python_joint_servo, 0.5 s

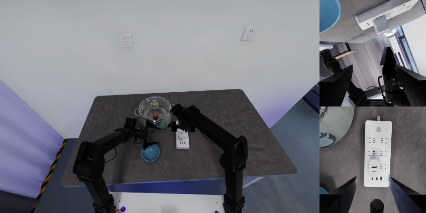R joints 33 113 106 -68 10 35, 386 -99 140, 26 -1 -97, -7 -100 -1, 60. L joints -14 102 63 -7 67 -109, 345 47 151, 0 -96 -27, 92 -11 37, 76. Camera -71 24 869, 67 1 -74, -2 -100 -3
right.servo_j([0.571, 1.970, 1.847, -1.185, 0.170, 0.602])
right.gripper.move(0.060)
left.servo_j([-0.252, 1.777, 1.098, -0.128, 1.168, -1.907])
left.gripper.move(0.076)

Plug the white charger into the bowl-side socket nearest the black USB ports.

right.servo_j([0.571, 1.973, 1.846, -1.186, 0.176, 0.603])
left.gripper.move(0.077)
